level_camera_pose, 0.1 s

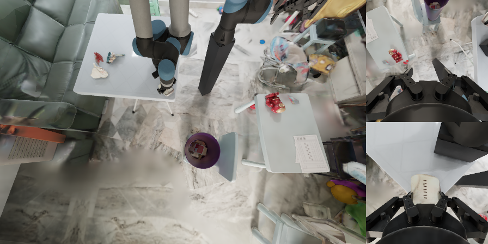R -122 696 397, -15 97 21, 78 -1 62, 64. L 427 370 515, -1 100 -2, -94 -1 33, 85. Camera 1483, -1 98 22, 100 1 0
R469674349485597521578499562064 L607593379499600498406499533085

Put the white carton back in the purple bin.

R470673337484597518575500566025
